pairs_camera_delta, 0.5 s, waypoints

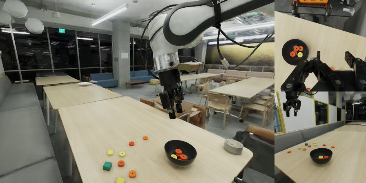R 146 84 498, 22 97 9, -63 21 -75, 58. Camera 550, 1 -97 -24

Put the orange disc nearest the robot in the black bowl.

position x=-50 y=+70 z=-7 rotation rx=+2.1 ry=+0.1 rz=+3.5 grip=+1
